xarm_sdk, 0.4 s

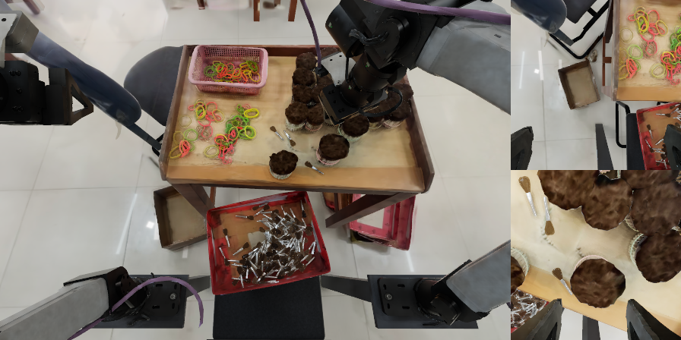R 362 -124 162, 22 0 -98, 41 -91 9, 43. L 272 348 298, 45 -1 -89, 0 -100 2, 90. Camera 56 52 578, 38 0 -92, 0 -100 0
right.set_servo_cartesian([361.9, -124.2, 161.8, 174.8, -11.6, 25.4])
right.set_gripper_position(407)
left.set_servo_cartesian([272.3, 348.5, 298.1, 178.9, -26.8, 0.5])
left.set_gripper_position(850)

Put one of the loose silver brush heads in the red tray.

right.set_servo_cartesian([374.1, -80.5, 137.2, 175.7, -8.0, 29.6])
right.set_gripper_position(317)
